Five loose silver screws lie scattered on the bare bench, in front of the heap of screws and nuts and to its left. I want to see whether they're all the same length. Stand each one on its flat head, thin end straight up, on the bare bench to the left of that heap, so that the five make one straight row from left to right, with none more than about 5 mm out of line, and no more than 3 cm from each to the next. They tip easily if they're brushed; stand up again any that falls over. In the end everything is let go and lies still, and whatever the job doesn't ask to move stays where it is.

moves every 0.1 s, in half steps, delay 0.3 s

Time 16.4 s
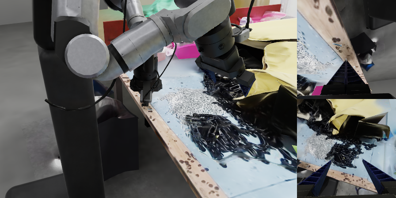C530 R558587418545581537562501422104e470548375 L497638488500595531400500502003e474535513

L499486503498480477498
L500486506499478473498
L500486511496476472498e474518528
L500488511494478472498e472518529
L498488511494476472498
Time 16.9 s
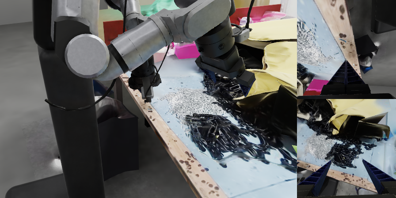C530 R558587418545581537562501422104e470548375 L498633489513594532403518487003e473535517

L500488513494478472498
L500492517493478473498
L501492521491478474498
L501494521491478474498
L502494523491478474498
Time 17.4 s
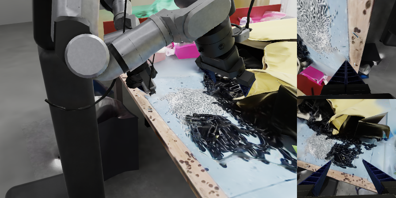C530 R558587418545581537562501422104e470548375 L499630493531590532416542465003e467539524

L502496523488480472498
L502496525486480473498e454516531
L500500525486480473498e450516528
L502500525484478474498
L503500527484482474498
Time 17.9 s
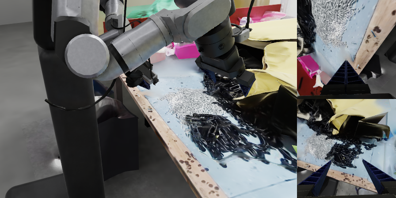C530 R558587418545581537562501422104e470548375 L501629498548582530437556446003e459541531

L503500527484482474498
L501502527483482474498
L506504528482482472498e452508519
L505506532483484474498e449508518
L502506531481484475498
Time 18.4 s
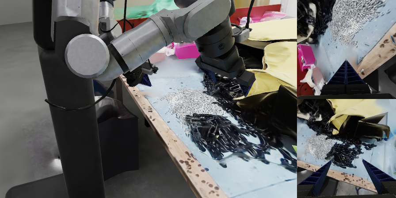C530 R558587418545581537562501422104e470548375 L503628504561574528462559429003e450543536

L507506532480484473498
L506508530478484474498
L506508530479486476498
L506508530479488476498
L507508527478488474498
